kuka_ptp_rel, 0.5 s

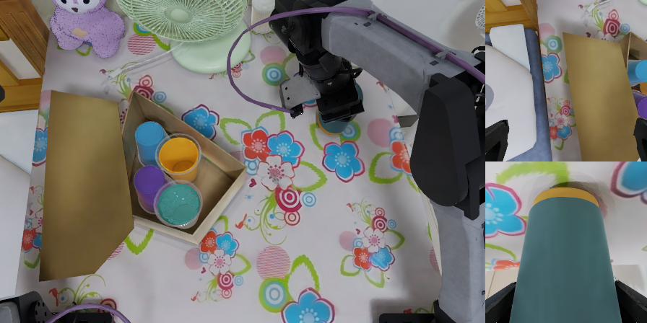R joints 28 129 109 -76 26 -67, 397 -179 96, 12 -43 -89, 99 14 6, 66. L joints 12 74 90 -80 6 10, 269 352 308, 45 0 -89, 1 -100 1, 90. Camera 2 6 712, 40 0 -92, 0 -100 0

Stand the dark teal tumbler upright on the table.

R: PTP_REL {A1 0.05, A2 0.08, A3 -0.01, A4 -0.07, A5 0.14, A6 0.10}
R: GRIP(64.9)
